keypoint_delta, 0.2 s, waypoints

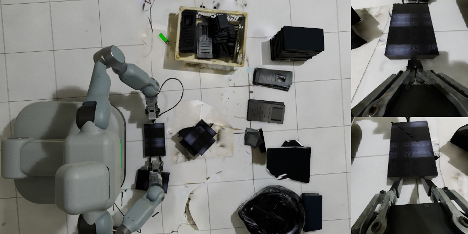R -75 1996 -290, -3 80 60, 100 0 5, 52. L -86 1996 -73, 3 73 -68, -100 0 -5, 0. Camera 2021, 3 100 -2, 100 -3 0

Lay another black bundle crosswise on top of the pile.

R498480520499500497489500503 L500483483500494494500494494
